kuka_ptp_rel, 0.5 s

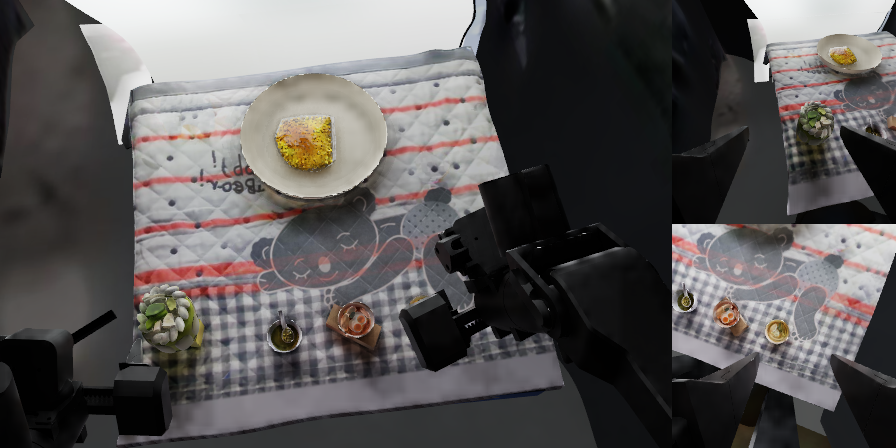R joints 12 92 71 -50 -3 -8, 348 -165 125, 31 13 -94, 36 -93 -1, 66. L joints -4 62 36 -13 3 2, 328 219 152, 78 -10 -62, -13 -99 0, 86. Camera 153 0 766, 42 -5 -91, -10 -100 0

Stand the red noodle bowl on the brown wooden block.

R: PTP_REL {A1 -1.52, A2 -0.61, A3 0.12, A4 -0.81, A5 -0.42, A6 -1.06}
R: GRIP(66.4)
L: GRIP(85.9)
